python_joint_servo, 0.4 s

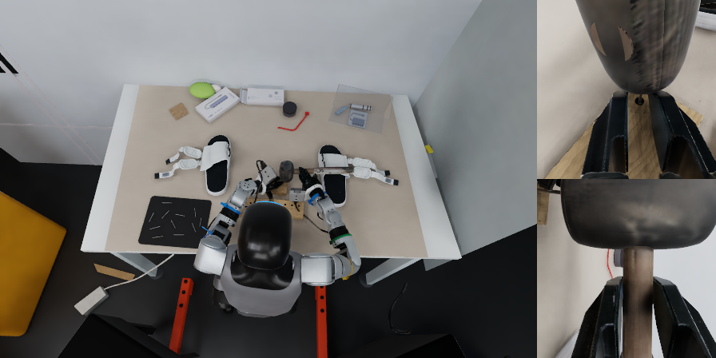R joints -28 -40 24 2 -45 -7 8, 387 -96 91, 84 52 -14, 13 6 99, 20. L joints -37 10 -14 11 -2 33 -38, 366 -27 41, 52 -76 -39, -82 -57 0, 14. Camera -175 -16 1037, 48 3 -88, 10 -99 2
right.servo_j([-0.492, -0.703, 0.415, 0.031, -0.781, -0.130, 0.134])
right.gripper.move(0.020)
left.servo_j([-0.650, 0.171, -0.241, 0.188, -0.035, 0.580, -0.658])
left.gripper.move(0.014)

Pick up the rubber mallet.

right.servo_j([-0.492, -0.704, 0.417, 0.031, -0.781, -0.130, 0.131])
right.gripper.move(0.000)
left.servo_j([-0.638, 0.213, -0.257, 0.150, -0.030, 0.582, -0.696])
left.gripper.move(0.016)
